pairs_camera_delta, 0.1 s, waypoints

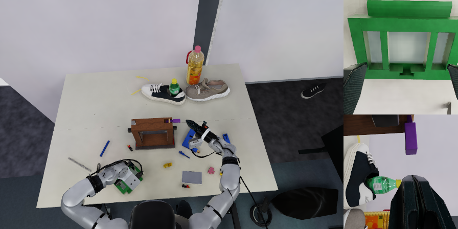R 74 33 907, -77 -57 30, 3 -50 -87, 0. L -214 291 947, 0 47 88, -67 65 -35, 81. Camera 1035, 1 -47 -88

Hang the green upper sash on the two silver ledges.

R: position x=+0 y=+1 z=+0 rotation rx=-0.3 ry=-0.6 rz=-0.6 | L: position x=-1 y=+2 z=+2 rotation rx=-0.2 ry=-0.4 rz=-0.2 grip=+1
